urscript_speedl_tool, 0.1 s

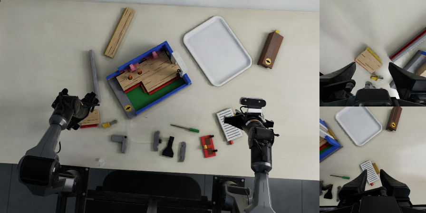R 301 1158 133, 3 92 40, 100 1 -9, 37. L -286 1262 154, 5 100 -1, 60 -2 80, 92. Camera 1315, 0 99 14, 100 0 0

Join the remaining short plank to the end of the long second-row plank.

speedl(in_tool([0.000, 0.000, 0.000, 0.00, 0.00, 0.00]), a=5) # right
rq_move(158) # right
speedl(in_tool([-0.002, -0.006, -0.002, -0.03, -0.06, 1.91]), a=5) # left
rq_move(17) # left
